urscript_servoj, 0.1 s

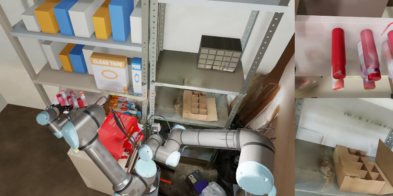R joints 164 -69 100 -115 -156 -104, 267 216 240, 87 -30 -40, -16 -93 34, 76. L joints 153 -47 88 -169 -135 42, 402 973 130, 83 7 -56, -8 100 0, 86. Camera -478 212 1297, 67 12 -74, 17 -98 0
servoj([2.8653, -1.2063, 1.7501, -2.0031, -2.7306, -1.8226]) # right
rq_move(34) # right
servoj([2.6698, -0.8284, 1.5441, -2.9476, -2.3573, 0.7400]) # left
rq_move(4) # left

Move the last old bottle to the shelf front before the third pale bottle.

halt
